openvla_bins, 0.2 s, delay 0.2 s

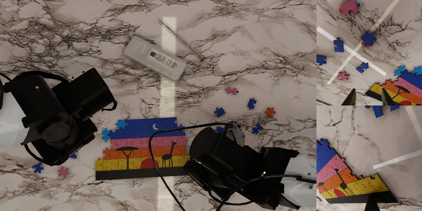R 67 126 848, -45 9 89, 69 66 28, 0. L -162 73 812, 1 29 96, 77 -61 18, 34. Camera 859, 2 -32 -95

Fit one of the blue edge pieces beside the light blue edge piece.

128 128 128 128 128 128 0 128 130 133 128 124 115 95
